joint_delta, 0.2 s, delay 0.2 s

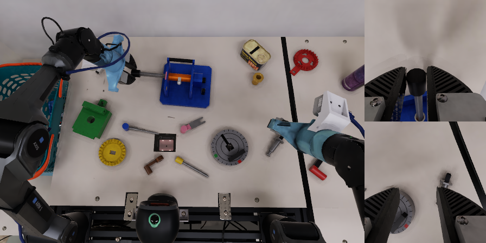R joints -3 59 -45 3 55 19, 248 -284 150, 43 3 -90, -34 -92 -19, 47. L joints -10 121 -95 -17 54 -84, 469 150 48, 22 -26 -94, 96 -10 25, 24. Camera 109 -27 685, 29 1 -96, 1 -100 -1

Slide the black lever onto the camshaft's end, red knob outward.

R368441540542527562501 L500500500500500500476
